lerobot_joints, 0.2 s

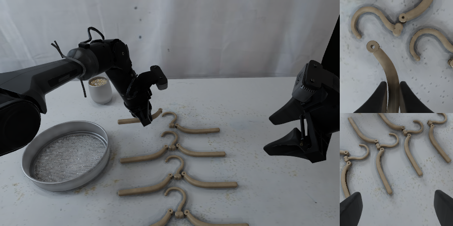R joints -11 83 -52 46 61 -100, 301 -215 184, 31 58 -75, 90 -42 5, 78. L joints -26 137 -124 -13 63 52, 492 41 65, 18 -27 -95, -94 -33 -9, 12. Camera 2 -16 485, 77 -1 -64, -2 -100 -1
{"right_j1.pos": -10.9, "right_j2.pos": 83.1, "right_j3.pos": -52.3, "right_j4.pos": 46.2, "right_j5.pos": 61.5, "right_j6.pos": -100.1, "right_grip.pos": 79, "left_j1.pos": -26.2, "left_j2.pos": 137.3, "left_j3.pos": -123.5, "left_j4.pos": -12.9, "left_j5.pos": 62.8, "left_j6.pos": 52.2, "left_grip.pos": 12}

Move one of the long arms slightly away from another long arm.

{"right_j1.pos": -10.9, "right_j2.pos": 83.1, "right_j3.pos": -52.3, "right_j4.pos": 46.2, "right_j5.pos": 61.5, "right_j6.pos": -100.1, "right_grip.pos": 80, "left_j1.pos": -27.0, "left_j2.pos": 138.4, "left_j3.pos": -123.3, "left_j4.pos": -12.6, "left_j5.pos": 62.4, "left_j6.pos": 51.8, "left_grip.pos": 0}
